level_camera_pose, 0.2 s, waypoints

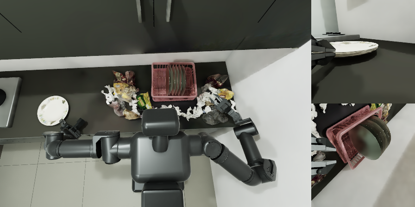R 400 1028 374, -51 34 79, 64 -46 61, 22. L -737 1199 237, -71 30 64, 22 95 -20, 3. Camera 1238, 0 95 30, 100 0 0
R600757344449534579564454561022 L316800309429530564522595480003

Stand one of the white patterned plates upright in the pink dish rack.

L316800310429530564522596480000
